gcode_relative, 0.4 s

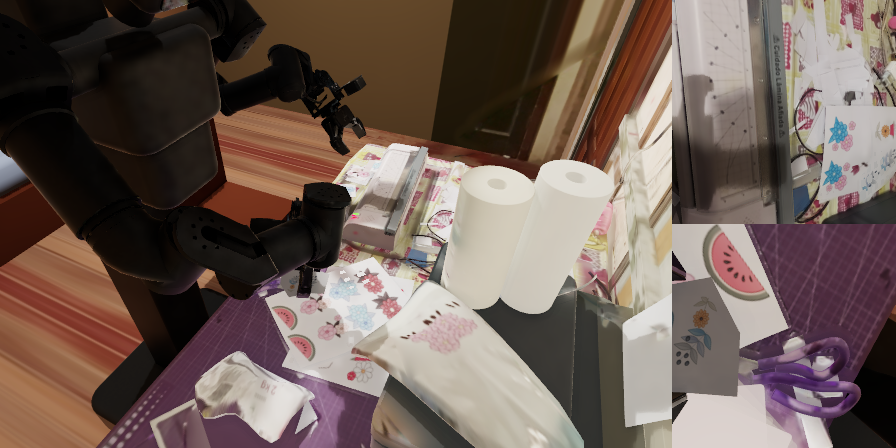R 254 31 48, -17 -7 -98, -49 87 2, 78. L 207 449 162, 66 -3 -75, -1 -100 3, 107. Camera 597 -502 754, -33 69 -65, 90 43 -1

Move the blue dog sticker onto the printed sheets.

T1 G91 G1 X27.1 Y-24.8 Z-36.1 A-0.1 B-0.1 C3.0 S72.9
T2 G91 G1 X-36.8 Y7.9 Z-78.8 A1.6 B10.6 C18.8 S106.6
